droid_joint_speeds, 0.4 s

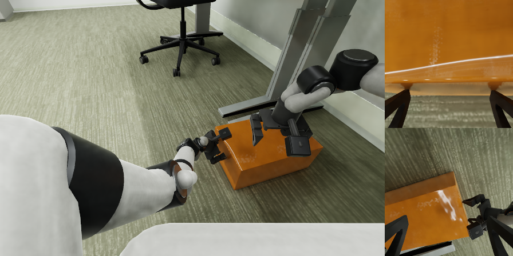R joints -43 67 -41 -123 -25 -50 -82, 405 -165 385, 1 2 -100, 1 100 2, 89. L joints -14 -23 14 -42 -69 -12 -45, 601 -79 111, 33 -65 -68, -94 -30 -17, 89. Torso joints 58. Base. Camera 63 59 776, 71 -1 -70, 0 -100 2

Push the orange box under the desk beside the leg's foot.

[0.00, 0.00, 0.00, 0.00, 0.00, 0.00, 0.00, 0.01, 0.00, 0.00, 0.00, 0.00, 0.00, 0.00, 0.00, 0.01, 0.000, 0.005, -0.048, 0.016]
